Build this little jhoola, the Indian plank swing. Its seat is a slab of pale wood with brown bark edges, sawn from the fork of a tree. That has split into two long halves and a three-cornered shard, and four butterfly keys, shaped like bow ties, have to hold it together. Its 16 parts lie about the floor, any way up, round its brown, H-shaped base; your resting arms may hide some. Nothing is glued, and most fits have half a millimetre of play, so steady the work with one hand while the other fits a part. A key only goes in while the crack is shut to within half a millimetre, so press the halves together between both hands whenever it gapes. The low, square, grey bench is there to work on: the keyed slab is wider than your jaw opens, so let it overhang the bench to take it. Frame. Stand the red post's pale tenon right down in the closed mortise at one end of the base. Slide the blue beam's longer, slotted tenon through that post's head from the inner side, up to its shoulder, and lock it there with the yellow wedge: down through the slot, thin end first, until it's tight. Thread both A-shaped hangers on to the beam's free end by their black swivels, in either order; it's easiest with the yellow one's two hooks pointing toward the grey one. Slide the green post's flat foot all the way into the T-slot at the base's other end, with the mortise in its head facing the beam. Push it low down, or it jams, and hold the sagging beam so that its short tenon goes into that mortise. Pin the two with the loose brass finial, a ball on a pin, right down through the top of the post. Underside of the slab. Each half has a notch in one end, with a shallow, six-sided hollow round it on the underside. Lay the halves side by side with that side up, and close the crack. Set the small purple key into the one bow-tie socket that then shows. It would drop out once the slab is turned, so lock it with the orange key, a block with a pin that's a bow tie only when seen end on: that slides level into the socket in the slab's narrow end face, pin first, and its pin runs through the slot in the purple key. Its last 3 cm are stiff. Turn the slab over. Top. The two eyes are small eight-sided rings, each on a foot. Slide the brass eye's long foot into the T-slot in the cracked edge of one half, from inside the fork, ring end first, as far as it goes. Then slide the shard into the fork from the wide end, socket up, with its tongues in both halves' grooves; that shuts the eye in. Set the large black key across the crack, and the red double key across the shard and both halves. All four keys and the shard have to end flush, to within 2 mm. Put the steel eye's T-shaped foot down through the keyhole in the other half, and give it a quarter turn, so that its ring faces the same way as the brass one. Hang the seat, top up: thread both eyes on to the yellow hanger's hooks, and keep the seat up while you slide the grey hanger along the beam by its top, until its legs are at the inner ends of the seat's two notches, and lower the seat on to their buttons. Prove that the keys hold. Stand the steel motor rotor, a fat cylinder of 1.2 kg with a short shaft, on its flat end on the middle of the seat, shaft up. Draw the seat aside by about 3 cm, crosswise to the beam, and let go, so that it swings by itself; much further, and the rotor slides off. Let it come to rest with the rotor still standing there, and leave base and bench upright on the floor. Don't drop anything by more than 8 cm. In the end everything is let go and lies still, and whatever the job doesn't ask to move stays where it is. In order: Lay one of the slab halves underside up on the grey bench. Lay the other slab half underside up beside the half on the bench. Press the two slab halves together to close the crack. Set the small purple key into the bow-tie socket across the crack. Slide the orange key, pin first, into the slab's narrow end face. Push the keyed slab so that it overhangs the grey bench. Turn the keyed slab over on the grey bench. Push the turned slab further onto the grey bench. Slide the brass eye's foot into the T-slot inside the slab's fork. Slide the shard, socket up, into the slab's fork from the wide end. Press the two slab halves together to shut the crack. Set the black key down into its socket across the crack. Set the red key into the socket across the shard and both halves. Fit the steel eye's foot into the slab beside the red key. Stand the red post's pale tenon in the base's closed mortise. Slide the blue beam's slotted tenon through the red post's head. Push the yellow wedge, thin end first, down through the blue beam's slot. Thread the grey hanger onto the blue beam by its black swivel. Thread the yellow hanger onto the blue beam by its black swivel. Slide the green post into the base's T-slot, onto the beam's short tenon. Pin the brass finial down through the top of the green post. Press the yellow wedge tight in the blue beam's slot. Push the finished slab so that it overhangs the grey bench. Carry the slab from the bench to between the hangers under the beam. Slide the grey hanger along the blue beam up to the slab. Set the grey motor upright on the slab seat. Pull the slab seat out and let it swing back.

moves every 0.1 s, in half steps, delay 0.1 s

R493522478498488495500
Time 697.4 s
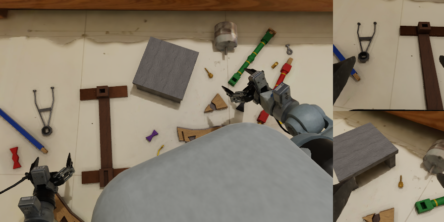C578 R556743336448558563578502562102e635651222 L408744269490558581599499514102e449659135

R486542458495478490500
R488544459495478490500
R486544456495478490494
R483548453494474487494
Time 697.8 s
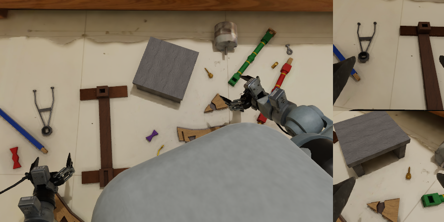C578 R554749329444562555569499572101e637650226 L408744269490558581599499514102e449659135

R486542458493478489500
R487542461495478490500
R483548453494474487500
R486542458495478490500
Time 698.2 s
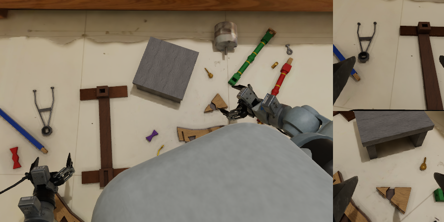C578 R551758320441569542556496583096e639650233 L408744269490558581599499514102e449659135

R485542460495478490494
R485550454493476489494
R487542461495480490500
R488542459495478490500
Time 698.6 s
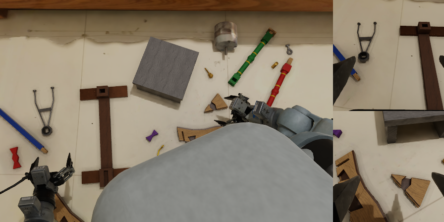C578 R548767311441575530541496591091e640651239 L408744269490558581599499514102e449659135

R484548451493474489500
R487542461495478490500
R487542461495478490500
R486542458495476490500
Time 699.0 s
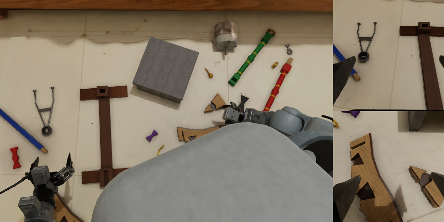C578 R545775302443580518526497597091e639655244 L408744269490558581599499514102e449659135

R486540463495480490500
R492524480498488493500
R493518485498490495500
R494520481498490495500
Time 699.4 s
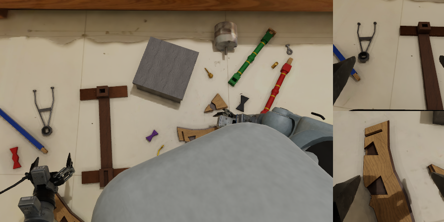C578 R543782296446584509514498599091e637658248 L408744269490558581599499514102e449659135

R492520482498490495500
R494518483497492497500
R493514489499494497500
R497512490499494497500
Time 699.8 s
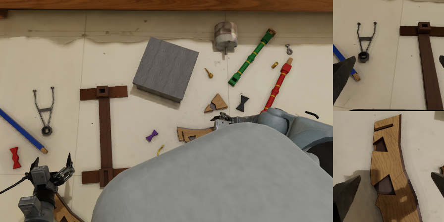C578 R542785292448585504507499600091e636661250 L408744269490558581599499514102e449659135

R495512490499494497500
R497512490499494497500
R495512490499494497500
R498508495
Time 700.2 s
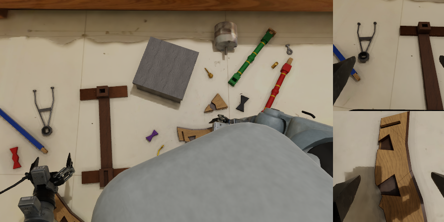C578 R541787290449586502503500600091e635662251 L408744269490558581599499514102e449659135

R499504497
hold
hold
hold
R487520500500500500488
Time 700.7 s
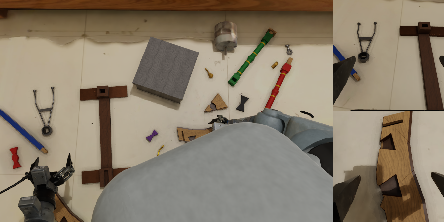C578 R541788290450586501502500600091e635663251 L408744269490558581599499514102e449659135

R478534502500500500488
R480530501500502500491
R486526503500502500493
R489524502500500500495
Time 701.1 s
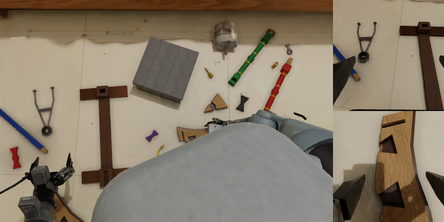C578 R538793290450586501502500600079e631668250 L408744269490558581599499514102e449659135

R488522504
R490514503
R491510501
R493512502
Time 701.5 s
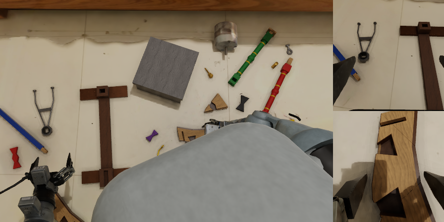C578 R536797290450587501502500600075e629672250 L408744269490558581599499514102e449659135

R491514501
R491512501
R492512499
R496508500500500500494
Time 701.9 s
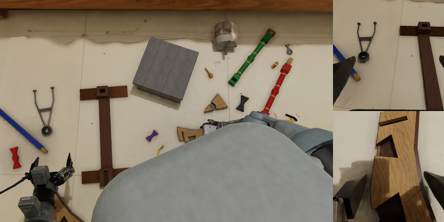C578 R534799290450587501502500600075e627674250 L408744269490558581599499514102e449659135

R497504501500500500494
hold
hold
hold
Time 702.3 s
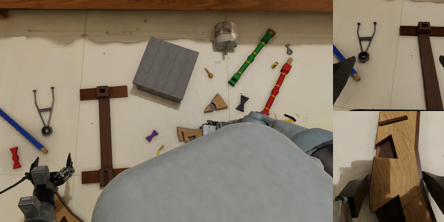C578 R534800290450587501502500600070e626674250 L408744269490558581599499514102e449659135

hold
hold
R500498500500500500460
R500498500500500500460
R500500500500500500460
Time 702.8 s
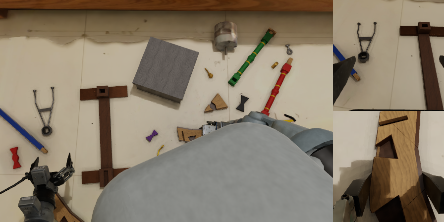C578 R534800290450587501502500600063e626675250 L408744269490558581599499514102e449659135

R500500500500500500460
R500500500500500500460
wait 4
R500468500
R500436500
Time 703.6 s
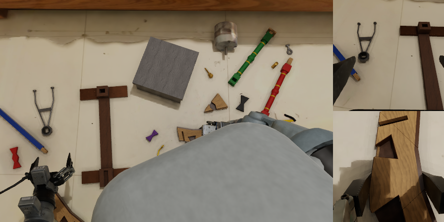C578 R534799290450587501502500600063e627674250 L408744269490558581599499514102e449659135

R482422508488504510490
R465422513478508519490
R460438526477510521490
R459450530475512523490
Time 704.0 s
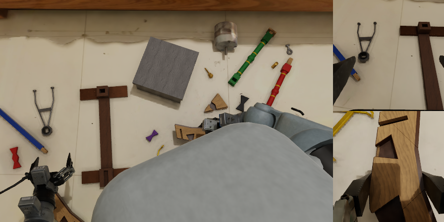C578 R530786290443582493505512599063e630670252 L408744269490558581599499514102e449659135

R460458528474512524490
R462462528474512524490
R460462528473512522490
R459462530473512522490
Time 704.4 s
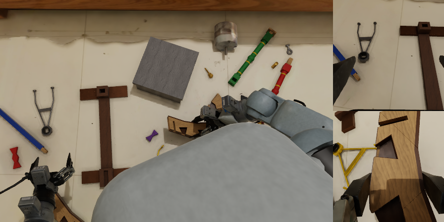C578 R521777294429569483509533594063e627673254 L408744269490558581599499514102e449659135

R459460530473512522490
R462462528473514522490
R462460527472514524490
R461460524472512524490
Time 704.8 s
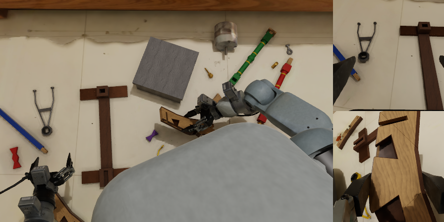C578 R513768298418552477510553584063e622679257 L408744269490558581599499514102e449659135

R460462526473512522490
R460460528473512522490
R460460526472512524490
R460460528472514524490
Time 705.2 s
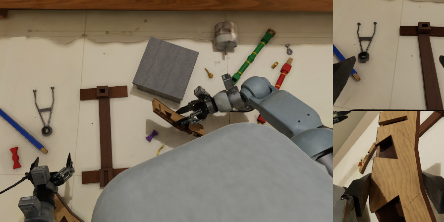C578 R504760301409532475505571571063e615685258 L408744269490558581599499514102e449659135

R459462525470514523490
R459460523470512523490
R460458526472512524490
R460458526472512524490
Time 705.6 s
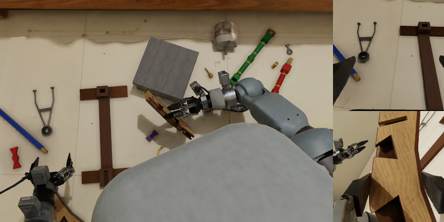C578 R496751305403511478498584554063e607690259 L408744269490558581599499514102e449659135

R459458525472512524490e472516513
R459458523472512524490e474512514
R461464520470510523490
R460462517470510523490
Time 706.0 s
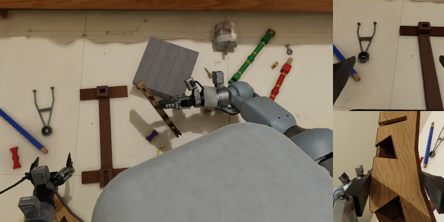C578 R488743310401491486487592536063e601694260 L408744269490558581599499514102e449659135

R458460521472512524490
R461456524472512524490e471512502
R461456524469512525490e476510506
R460462517471510521490
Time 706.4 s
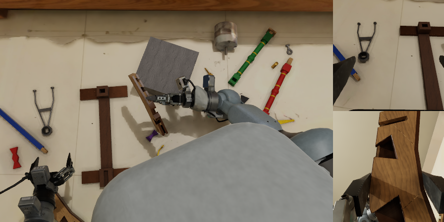C578 R480734315404472499472594518063e593698258 L408744269490558581599499514102e449659135

R456464514470510523490
R460460517472512524490
R478478513484508515490e487504501
R496492505494502504490e508498514
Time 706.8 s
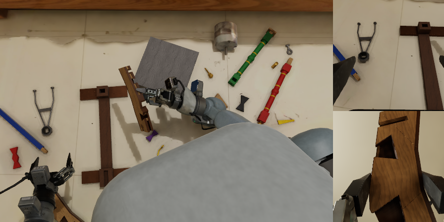C578 R472726318410459512459591502063e586700256 L408744269490558581599499514102e449659135

hold
hold
hold
hold
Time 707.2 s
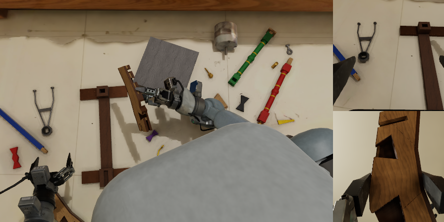C578 R472726318410459513458591501063e587700257 L408744269490558581599499514102e449659135

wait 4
L527494512501504485500
L554486527503506474500
L543484527503506480500
L548486526504506478494
L557484530504508472494
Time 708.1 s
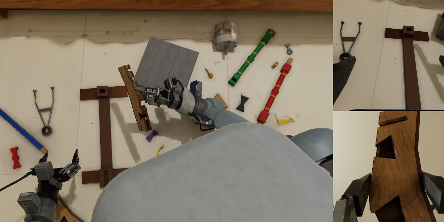C578 R472726318410458513458591501063e587700257 L417742273501558582598484510102e448661136

L547486524504508478495
L544486525503506480495
L558486528504506472500
L547488524504506478500
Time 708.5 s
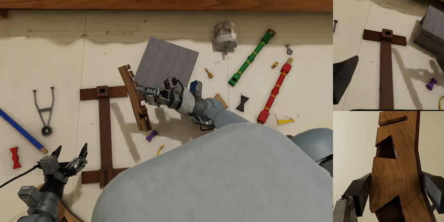C578 R472726318410458513458591501063e587700257 L427739278515554583594466505095e446663138

L545490523503506480500
L557486530504508472500
L546488526504506478500
L542490524504506478494
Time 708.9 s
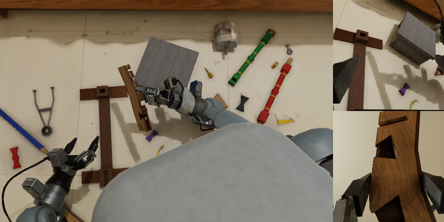C578 R472726318410458513458591501063e587700257 L438736283528548583587450499094e444667141

L558488528502508471494
L545490523502506477495
L547488524504506478500
L556486527504508472500e478518524
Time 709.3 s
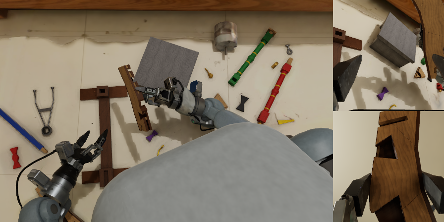C578 R472726318410458513458591501063e587700257 L447733288539540583577436495088e443672145

L547490524502506477500e473512520
L544494521501506479500
L549490523502506477500
L547490524504506478500
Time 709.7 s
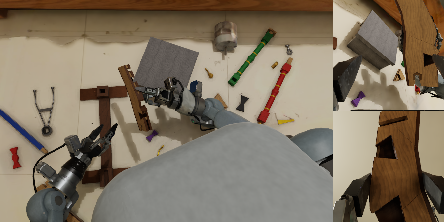C578 R472726318410458513458591501063e587700257 L457731293549531581564424490088e439675149

L527494514502504488500e475504514
L520498510502502490500e470498512
L522496508500504489500
L526496510500504487500
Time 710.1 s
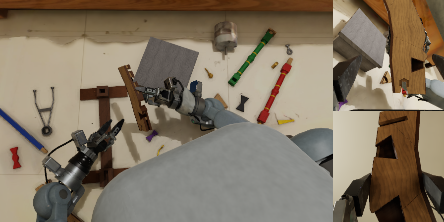C578 R472726318410458513458591501063e587700257 L463729296554524580556418487088e437677152

L519496511502502490500
L516498508501502492500e481500510
L514498507500502494500e475496510
L513500505500502496500
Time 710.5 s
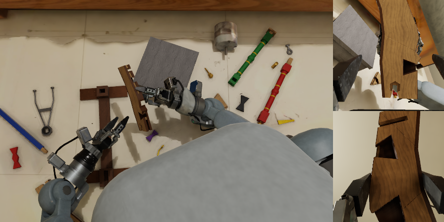C578 R472726318410458513458591501063e587700257 L467728298557520580550414486088e435679155

L515498506500502494500
L512498507502502494500
L507498505e487498506
Le486494503
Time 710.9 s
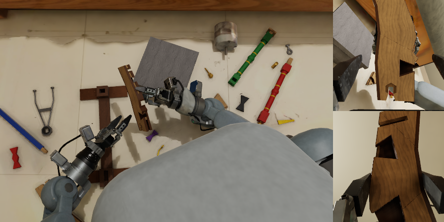C578 R472726318410458513458591501063e587700257 L470727299559517579547413484088e434679156

hold
hold
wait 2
L512504519498498499492
L523508534498498499492
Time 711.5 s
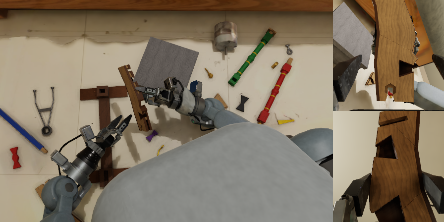C578 R472726318410458513458591501063e587700257 L470728300558518579547413485087e433679157

L526502529501500498494
L519504524500500500495e492512521
L517506523e489508519
L518502520
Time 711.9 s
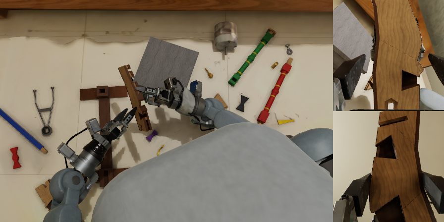C578 R472726318410458513458591501063e587700257 L474729305558518580547413486079e434683161

L512502513
L510502512
L508504512
L510504512e489504513
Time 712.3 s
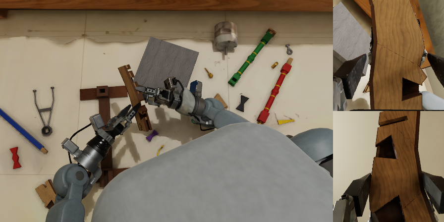C578 R472726318410458513458591501063e587700257 L476729308558518580546413485078e433685163

L510504512e487502512
L511504511
L506502507
L503500503500500500495
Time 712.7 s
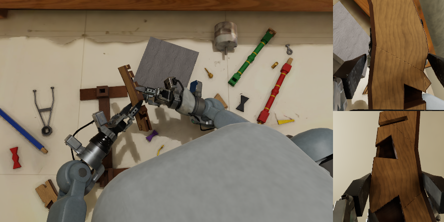C578 R472726318410458513458591501063e587700257 L478730311558518579547413485078e432685166

L500500500500500500495
hold
hold
hold
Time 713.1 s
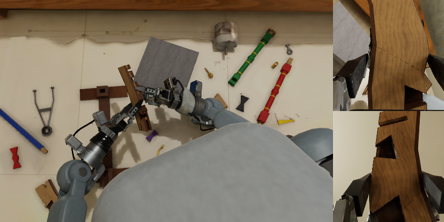C578 R472726318410458513458591501063e587700257 L478730311558518580547413486074e432686166

hold
L502500501500500500460
L502500501500500500460
L500502500500500500460
L500502500500500500460
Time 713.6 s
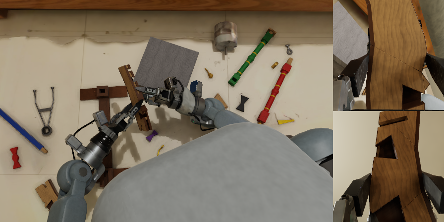C578 R472726318410459513459591501063e587700257 L478730311558517579546413485069e432686166

L500502500500500500460
hold
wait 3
R498500499500500500514
R498500499500500500512
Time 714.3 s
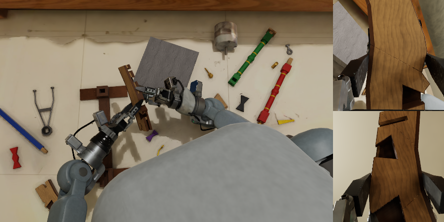C578 R472726318410459513459591501063e587700257 L478730311558517579546413485069e432686166

R498500499500500500510
L500496500
L500494500
L500496500
